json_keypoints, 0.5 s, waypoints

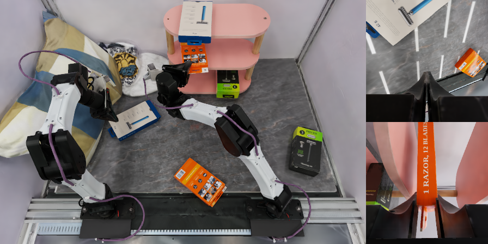R 511 1 230, 96 -28 -3, 2 -3 100, 23. L 305 281 173, 23 -40 -89, 4 -91 42, 0. Camera -175 -3 944, 51 3 -86, 0 -100 -3
{"right": {"points": [395.3, 34.2, 232.9, 510.2, 1.7, 208.1, 511.1, 0.5, 251.0]}, "left": {"points": [277.1, 329.8, 279.3, 305.1, 272.4, 177.3, 304.4, 290.5, 168.8]}}

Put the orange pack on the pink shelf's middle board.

{"right": {"points": [391.7, 29.8, 214.8, 505.5, -2.4, 165.3, 508.5, -3.9, 255.5]}, "left": {"points": [277.0, 329.8, 279.5, 305.1, 272.4, 177.5, 304.4, 290.5, 169.1]}}
